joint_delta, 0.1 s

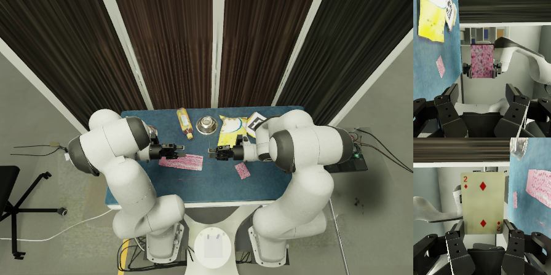R joints 5 13 0 -154 92 91 -122, 326 34 187, -6 100 -1, 0 -1 -100, 52. L joints 19 16 10 -149 -65 81 32, 332 173 188, 5 -100 0, 0 0 100, 68. Camera -133 39 1189, 48 2 -88, 3 -100 0

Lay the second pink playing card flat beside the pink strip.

R500504501503502499498490 L500500500500500500500501
